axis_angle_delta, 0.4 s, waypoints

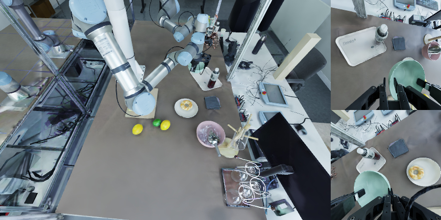R 582 -243 278, 11 27 -96, -34 -90 -29, 2. L 603 -124 274, 0 -29 -96, -1 -96 29, 28. Camera 411 -1134 1001, -3 57 -82, 100 6 1

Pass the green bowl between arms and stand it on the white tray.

right position: 0.0 0.0 0.0; rotation: 0.77 0.63 0.09 0.1; gripper: 0.0
left position: 0.0 0.0 0.0; gripper: 0.0
